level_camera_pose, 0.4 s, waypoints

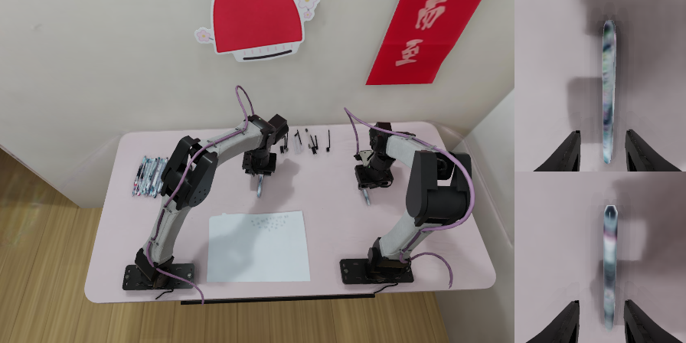R 347 896 437, 0 100 -3, 99 1 11, 30. L -2 888 480, -1 100 0, 99 1 -12, 30. Camera 934, -1 88 48, 100 1 0
R587724359500600497599501511030 L499722370499600500599501488030

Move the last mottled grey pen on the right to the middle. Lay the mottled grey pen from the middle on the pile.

R588723359500600499599500512030 L501723369499600498599501489030
